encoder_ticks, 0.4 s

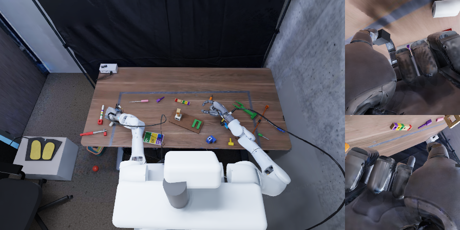R joints -64 -53 -18 -103 5 10 -2, 533 -145 149, 19 83 -52, -97 24 2, 33, tips -53 -144 239, -49 -185 239, -25 -147 137, -3 -149 133, 15 -155 126. L joints 48 4 -5 -88 59 59 -2, 587 495 39, 39 2 -92, -2 100 2, 17, tips -68 154 225, -69 180 226, -35 153 129, -16 156 127, 5 164 120. Camera -160 41 1321, 48 2 -88, -1 -100 -2
1315,1447,1841,871,2106,2159,2030,33,-53,-144,239,-49,-185,239,-25,-147,137,-3,-149,133,15,-155,126,2591,2092,1996,1043,2716,2723,2023,17,-68,154,225,-69,180,226,-35,153,129,-16,156,127,5,164,120

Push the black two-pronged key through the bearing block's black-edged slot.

1315,1447,1841,871,2106,2159,2030,36,-52,-145,239,-49,-184,239,-25,-147,137,-3,-149,133,15,-155,126,2667,2135,2061,924,2745,2709,1933,0,-68,154,225,-69,180,226,-35,153,129,-16,156,127,5,164,120
